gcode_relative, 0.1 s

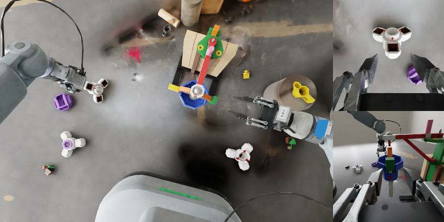R 388 -88 368, 11 98 -15, 99 -10 4, 42. L 368 505 152, -1 -5 -100, -100 7 1, 60. Camera 289 69 967, 5 7 -100, 23 -97 -5

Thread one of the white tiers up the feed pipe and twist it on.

T1 G91 G1 X0.0 Y0.0 Z0.0 A0.0 B0.0 C0.0 S42.7
T2 G91 G1 X-0.1 Y0.7 Z-0.3 A0.0 B0.0 C0.0 S60.6
